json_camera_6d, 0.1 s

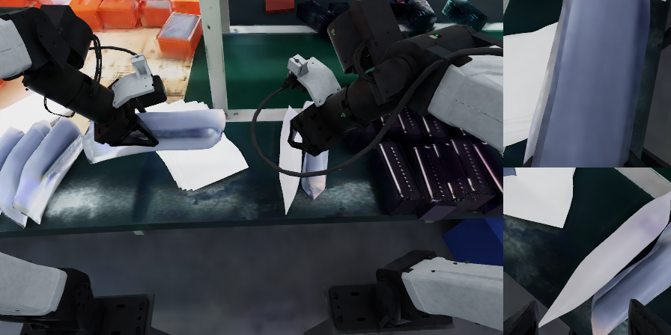R 94 -62 501, -36 17 92, 74 -55 40, 59. L -189 -64 530, 51 35 79, 31 78 -55, 37. Camera 571, 1 -57 -82
{"right": {"position": [0.094, -0.062, 0.501], "rotation": [-0.573, -0.817, -0.072, 0.735, -0.551, 0.396], "gripper": 0.059}, "left": {"position": [-0.189, -0.064, 0.530], "rotation": [0.802, -0.525, -0.285, 0.312, 0.775, -0.549], "gripper": 0.037}}

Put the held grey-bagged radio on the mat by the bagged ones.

{"right": {"position": [0.062, -0.083, 0.480], "rotation": [-0.746, -0.603, -0.283, 0.405, -0.748, 0.525], "gripper": 0.066}, "left": {"position": [-0.142, -0.082, 0.508], "rotation": [0.806, -0.364, -0.467, 0.040, 0.820, -0.571], "gripper": 0.000}}
